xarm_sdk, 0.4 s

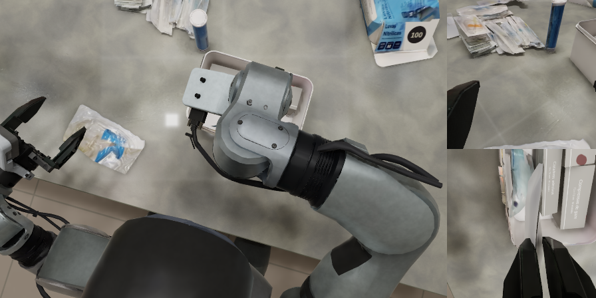R 250 -9 222, 7 1 -100, 100 -3 7, 6. L 158 289 172, 91 -32 -25, -32 -95 3, 82. Camera 157 4 695, 7 2 -100, 31 -95 0
right.set_servo_cartesian([249.9, -8.6, 222.2, 176.0, -0.5, 88.0])
right.set_gripper_position(58)
left.set_servo_cartesian([157.6, 288.6, 172.1, 172.8, -75.1, -11.7])
left.set_gripper_position(849)

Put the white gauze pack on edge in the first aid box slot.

right.set_servo_cartesian([253.0, 2.7, 220.2, 173.1, -0.4, 89.3])
right.set_gripper_position(0)
left.set_servo_cartesian([157.5, 288.3, 172.4, 172.9, -75.2, -11.9])
left.set_gripper_position(850)
